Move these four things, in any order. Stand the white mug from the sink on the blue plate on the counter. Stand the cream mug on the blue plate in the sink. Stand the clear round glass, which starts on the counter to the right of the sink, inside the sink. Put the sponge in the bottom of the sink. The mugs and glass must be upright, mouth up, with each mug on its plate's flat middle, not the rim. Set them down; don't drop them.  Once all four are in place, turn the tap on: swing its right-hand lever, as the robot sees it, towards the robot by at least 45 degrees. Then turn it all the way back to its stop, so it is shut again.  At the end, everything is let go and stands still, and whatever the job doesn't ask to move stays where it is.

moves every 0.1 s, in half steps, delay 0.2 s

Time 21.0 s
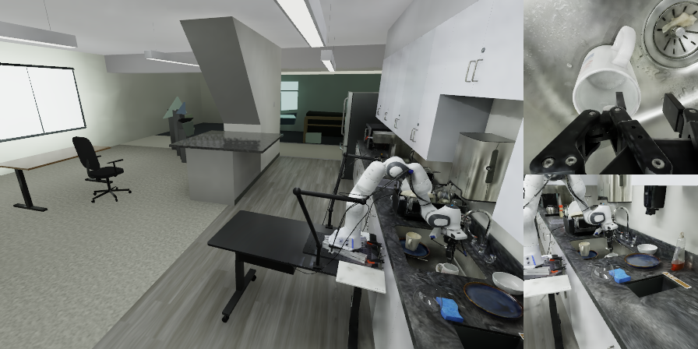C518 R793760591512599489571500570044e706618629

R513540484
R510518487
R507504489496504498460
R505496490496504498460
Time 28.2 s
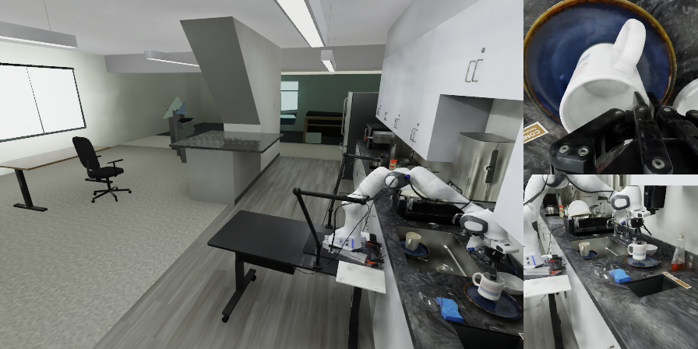C518 R784725512512599489572499569007e700627606

R508532475
R508530475
R509524477
R510518478
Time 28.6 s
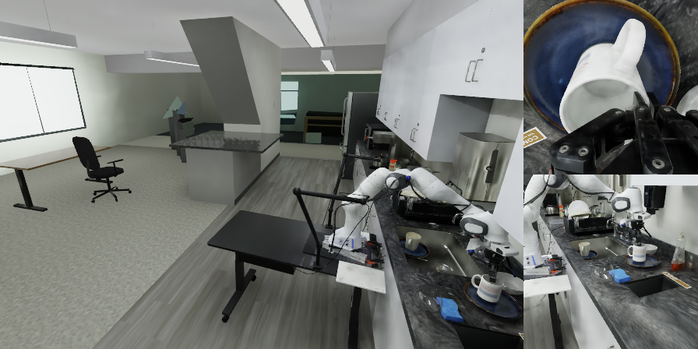C518 R784727512512599490572499569007e701628605

R512516480
R512514480
R509514482
R507512486
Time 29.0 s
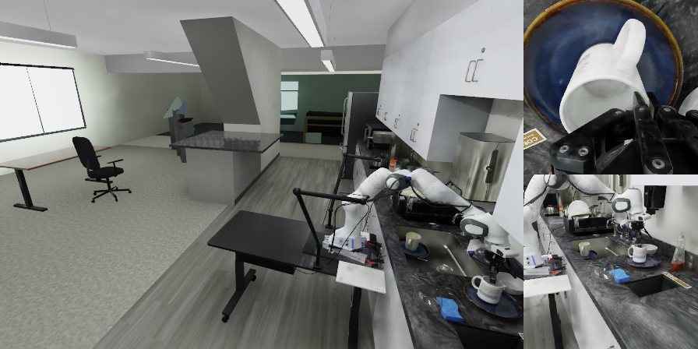C518 R784728511512599489572499569007e701629605

R504506492
hold
hold
R501500504
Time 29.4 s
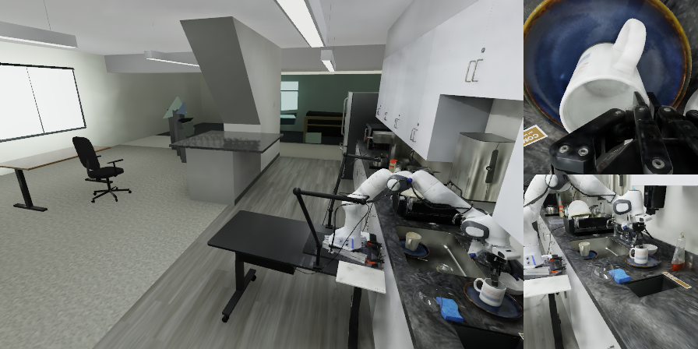C518 R785730509512598488572500569007e702630604

R501500504
hold
hold
hold
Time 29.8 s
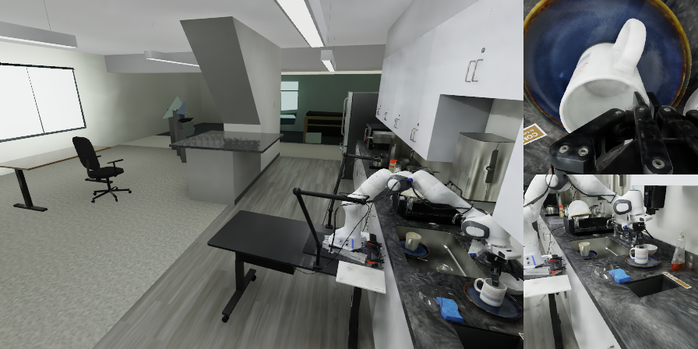C518 R785730509512598487572500570007e703630604

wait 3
R497500503500500500535
R497500503500500500535
R497500503500500500533
R495502504501500502523
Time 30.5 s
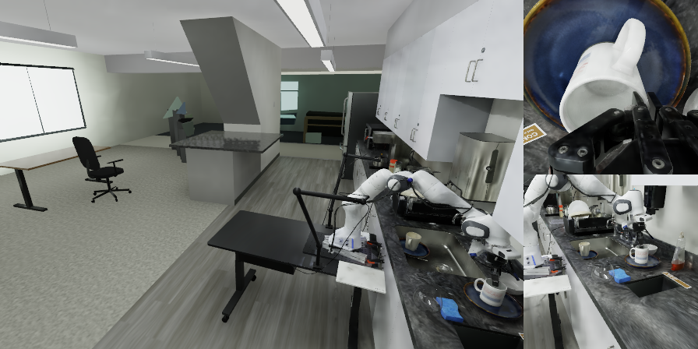C518 R785729509513598487572500570019e703630604

R495502504501500502513
R495502504
R495502504
R495502504
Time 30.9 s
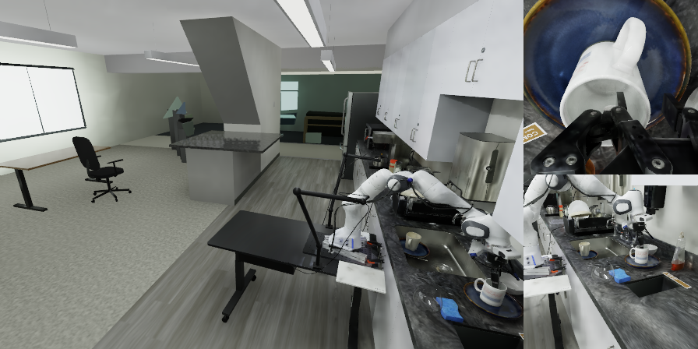C518 R785729509513598487572500570042e703630604

R495502504
R495502504
R495502504
R495502504
R495502504
R492472506
R491444508
R471418519
R454402529
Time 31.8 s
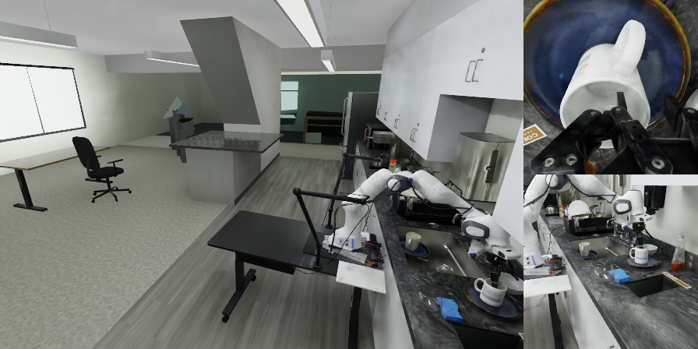C518 R785728509512599488572500570042e702629605

R430426538
R411456547
R404482550
R398498544
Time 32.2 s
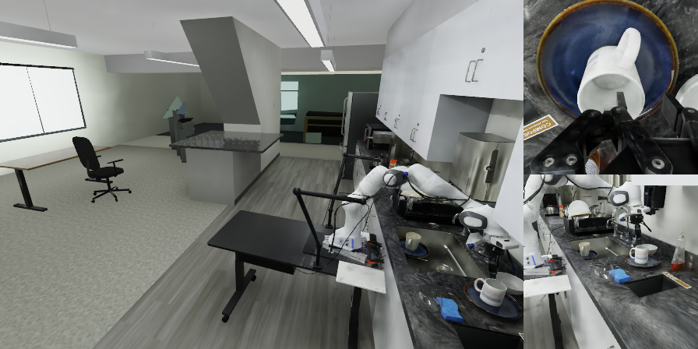C518 R778716512512599488573500569042e697622610

R399500536
R403498527
R402496517499494493500
R404494510504490489500
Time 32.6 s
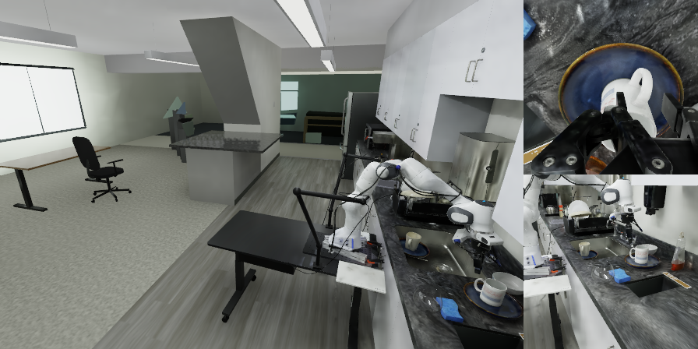C518 R763716518510599490573500569042e689614615

R408492502507488486500
R409492491507488484500
R411492484508488485500
R416494485507488486500
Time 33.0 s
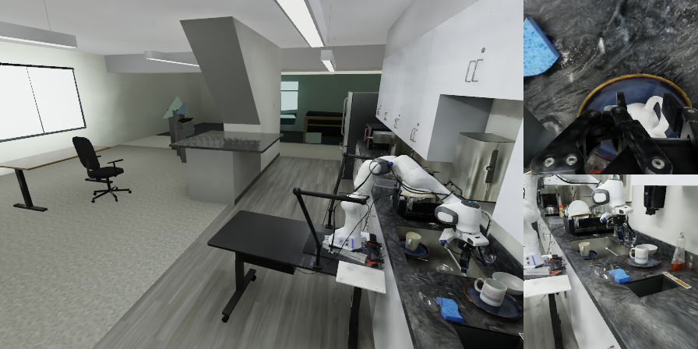C518 R748716519514599494570494571042e682610618

R416494482508488488500
R418492480508488488500
R418492478508488488500
R417492473508488488500
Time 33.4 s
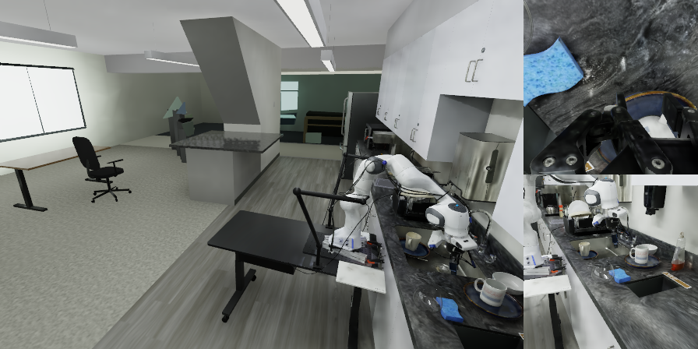C518 R734717516520598500566487574042e677609618

R419492469511486488500
R422490467511486488500
R425488458510486487500
R425492451510486487500
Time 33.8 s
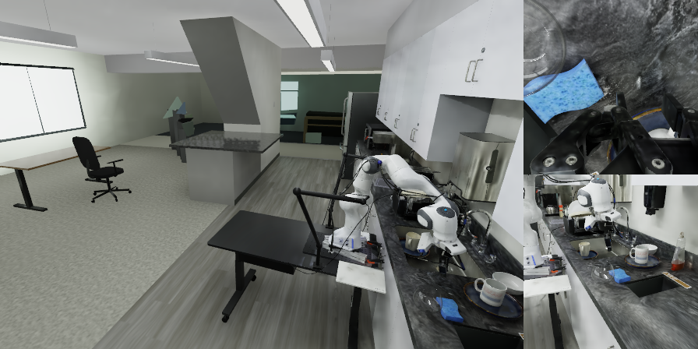C518 R720716514524597507561479577042e673609616

R430498449511488488500
R453502454508490491500
R464504454506492492500
R472504458505492493500
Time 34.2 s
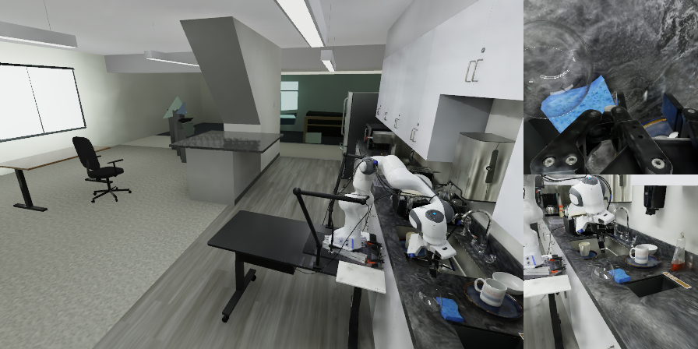C518 R707715511529595514555471578042e670610613

R474502459505492493500
R474500459503494495500
R479500463503494495500
R483500465500496494500
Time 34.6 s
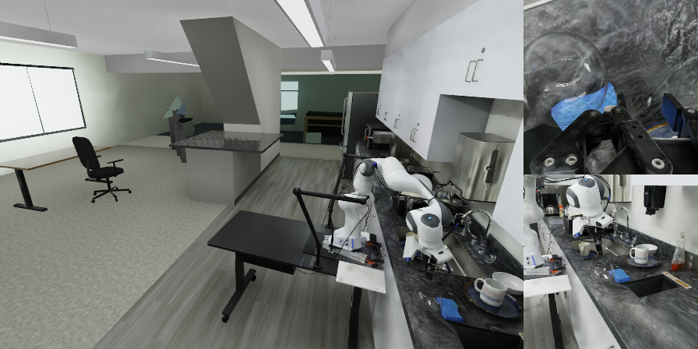C518 R702715509530594518552468579042e669612609

R487500466500496494500
R486502468502496496500
R486502468502496496500
R486502468502496496500
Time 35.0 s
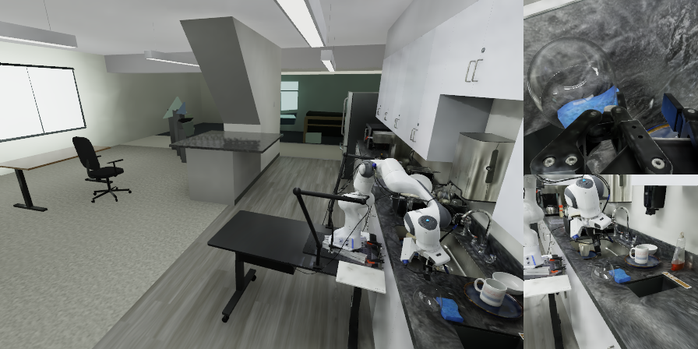C518 R699715508531593520550466579042e669613607

R487502469
R491502471
R498500473
R502500475
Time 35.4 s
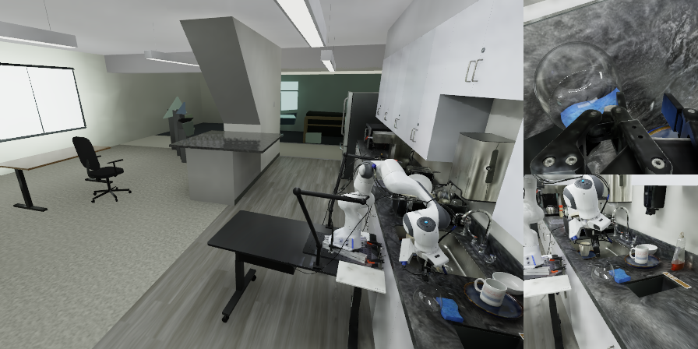C518 R697715507532592521549465580042e668614606

R503500476
R503502476
R503502476
R500502479
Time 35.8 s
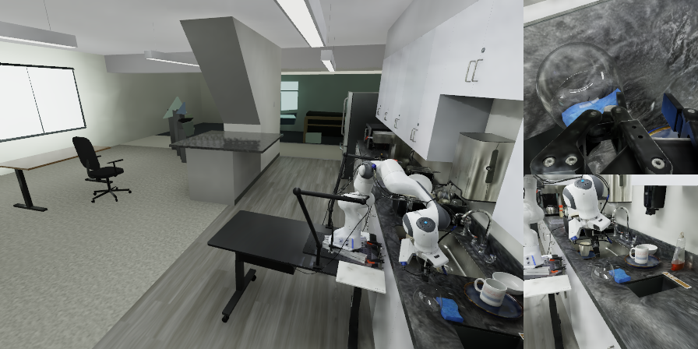C518 R697715506532592521549465580042e668614605

R500502484
R501502492
hold
hold
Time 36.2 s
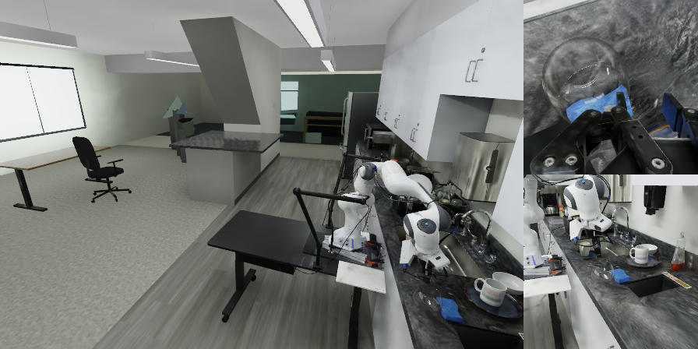C518 R697716503533592521548464580042e668616603

R503496503
R501496504
R501498504
R500498503
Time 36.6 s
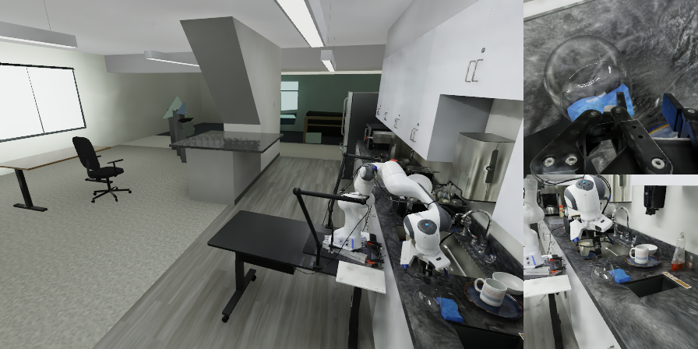C518 R697716503533592521548464580042e669616603

R498498504
R498498504
R498498504
R500498503
R500498503
R503512503
R504526502
R512554505
R521580506
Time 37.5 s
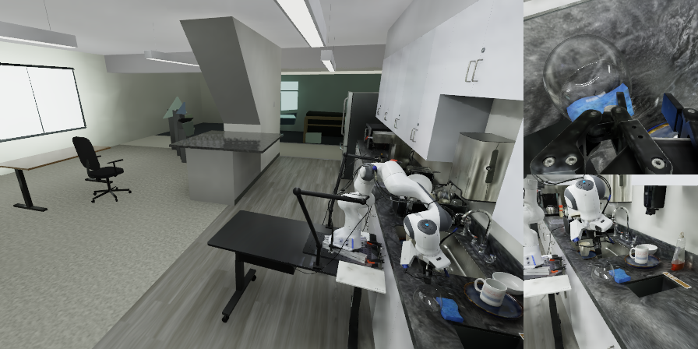C518 R697716503533592522548464580042e669616602

R523590502
R521584500
R517570499
R510546497
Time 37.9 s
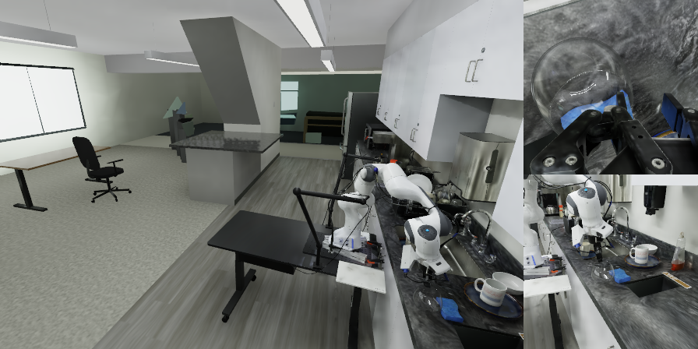C518 R700725505533592523548463579042e669617601

R506528495
R504516492494500500460
R504512492494500500460
R504512492494500500462
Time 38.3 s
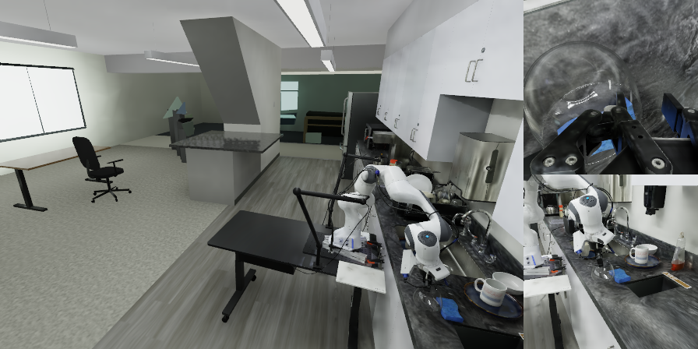C518 R701729506533591523548462579038e670619600

R501514492496500501472
R500512494496500501483
R502510496498500501492
R502510499498500501492
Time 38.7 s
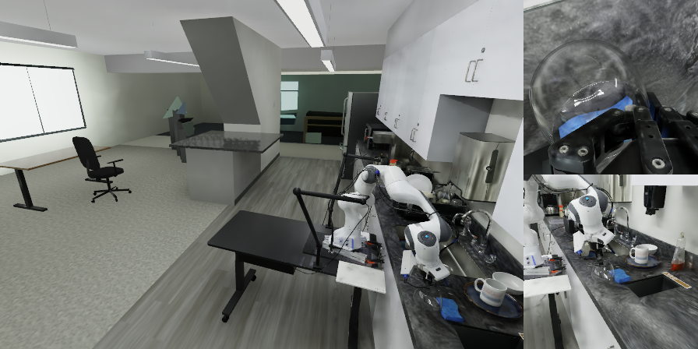C518 R701730505534592522548463580008e670619600

R497510500498500501492
R496510501
R496510501
R494510502
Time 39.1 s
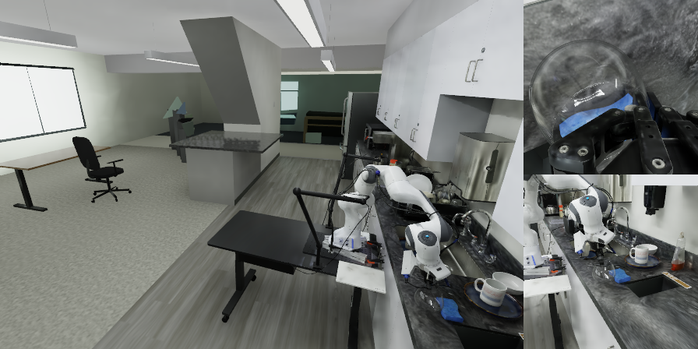C518 R702730505534592521548464580008e670619600

R494510502
R494490502
R494472502
R495452504
R495434504
R495436504
R497442505
R495456510
